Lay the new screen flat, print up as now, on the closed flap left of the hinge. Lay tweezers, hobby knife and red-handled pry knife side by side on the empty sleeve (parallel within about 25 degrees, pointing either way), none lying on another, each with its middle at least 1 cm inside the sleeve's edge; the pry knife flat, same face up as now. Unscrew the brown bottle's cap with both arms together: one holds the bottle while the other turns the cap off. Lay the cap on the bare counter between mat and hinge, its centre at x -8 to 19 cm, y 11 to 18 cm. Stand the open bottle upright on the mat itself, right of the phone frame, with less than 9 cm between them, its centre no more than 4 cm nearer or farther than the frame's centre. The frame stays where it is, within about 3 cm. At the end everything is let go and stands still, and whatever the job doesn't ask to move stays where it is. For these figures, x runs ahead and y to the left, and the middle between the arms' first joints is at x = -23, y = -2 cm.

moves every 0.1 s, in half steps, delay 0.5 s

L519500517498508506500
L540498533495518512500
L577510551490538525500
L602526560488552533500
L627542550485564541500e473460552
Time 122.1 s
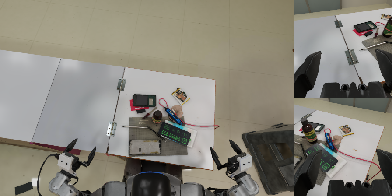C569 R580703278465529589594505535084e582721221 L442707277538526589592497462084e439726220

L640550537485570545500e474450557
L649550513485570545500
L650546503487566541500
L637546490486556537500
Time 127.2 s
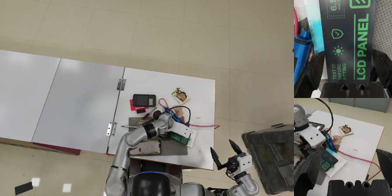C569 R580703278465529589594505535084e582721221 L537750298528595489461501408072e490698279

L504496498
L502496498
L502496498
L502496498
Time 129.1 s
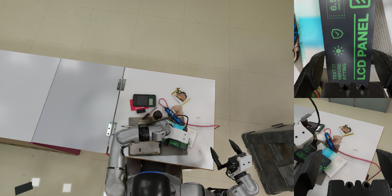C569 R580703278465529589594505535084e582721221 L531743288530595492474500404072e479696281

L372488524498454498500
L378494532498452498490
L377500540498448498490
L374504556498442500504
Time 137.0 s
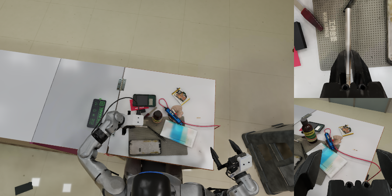C569 R580703278465529589594505535084e582721221 L489747304549587499498500400008e444704268

L577454451
L600454444
L610458443498500502493
L615468449
L615478459
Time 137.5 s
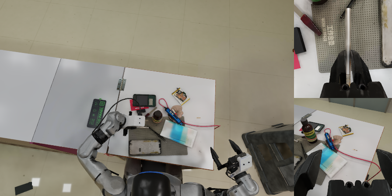C569 R580703278465529589594505535084e582721221 L493745302549587499498500400008e445704269

L612496477498496504493
L613510493500494504493
L605534519502492504493
L602552536502492502493
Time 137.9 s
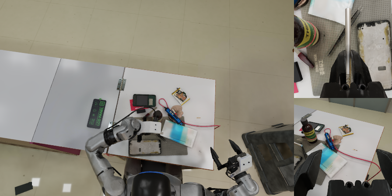C569 R580703278465529589594505535084e582721221 L512736293550586498495500400008e455703275

L579564551504494502493
L563566556504496502493
L533558544506498502493
L516550531506500502493
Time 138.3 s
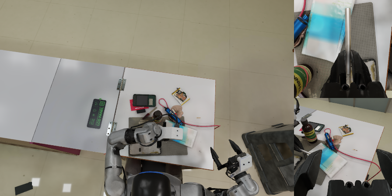C569 R580703278465529589594505535084e582721221 L534735287550586495494498400008e475704281

L503534516
L500524506
L500514500
L500512498
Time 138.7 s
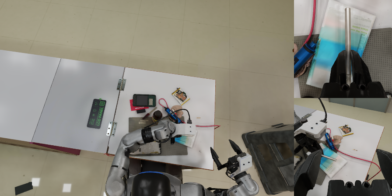C569 R580703278465529589594505535084e582721221 L548744293550586497497498400008e488706279

L500508498502502504514
L500506498502502504511
L498506500502502504508
L498506500
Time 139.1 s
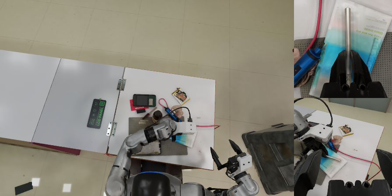C569 R580703278465529589594505535084e582721221 L549749296550586498498499400008e491707278

hold
hold
hold
hold
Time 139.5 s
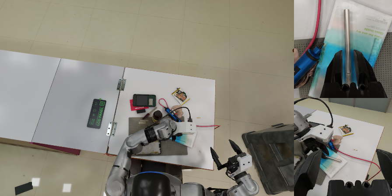C569 R580703278465529589594505535084e582721221 L549749296550587498498499400017e491707277

hold
L500490500
L500480500
L501474490500498498500
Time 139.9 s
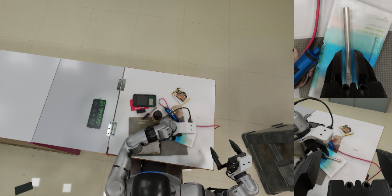C569 R580703278465529589594505535084e582721221 L549750296549587498497499400017e492707277

L503470480498494496500
L488468469498488494509
L468468462496484494509
L440470468497482492505
L427470475499482492500
